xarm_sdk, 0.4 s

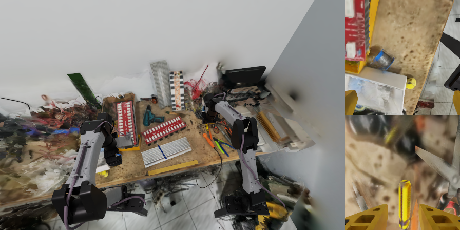R 486 -175 48, 16 0 -99, 5 -100 1, 30. L 194 344 185, 5 0 -100, -92 -40 -4, 94. Camera -103 52 866, 62 2 -78, 2 -100 0
right.set_servo_cartesian([486.0, -175.4, 48.4, 179.5, -9.3, 2.7])
right.set_gripper_position(268)
left.set_servo_cartesian([193.6, 344.0, 185.0, -177.5, -1.3, -66.6])
left.set_gripper_position(848)

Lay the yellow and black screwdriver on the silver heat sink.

right.set_servo_cartesian([483.1, -177.4, 38.0, 180.1, -8.8, 2.6])
right.set_gripper_position(272)
left.set_servo_cartesian([193.5, 344.0, 184.7, -177.5, -1.3, -66.7])
